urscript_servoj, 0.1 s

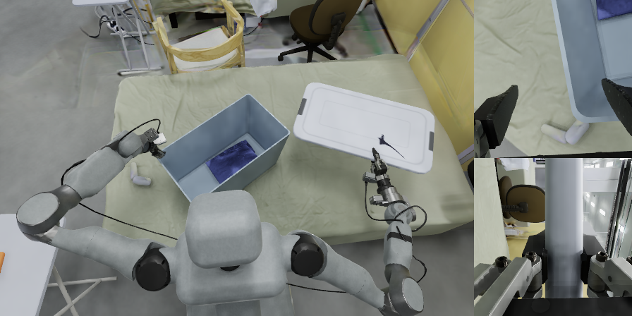R joints -112 35 68 81 -31 29 22, 431 -659 388, 100 -2 0, 0 0 100, 22. L joints 119 29 -76 -102 -54 37 26, 567 286 378, 46 -14 -88, -83 -42 -37, 75. Camera -127 -26 1530, 46 -3 -89, -9 -100 -2
servoj([-1.9603, 0.6176, 1.1902, 1.4170, -0.5462, 0.5027, 0.3887]) # right
rq_move(199) # right
servoj([2.0837, 0.4988, -1.3350, -1.7770, -0.9404, 0.6404, 0.4508]) # left
rq_move(65) # left

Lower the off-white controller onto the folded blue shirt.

rq_move(255) # right
servoj([2.0379, 0.4249, -1.2898, -1.7391, -1.0863, 0.7254, 0.3462]) # left
rq_move(66) # left
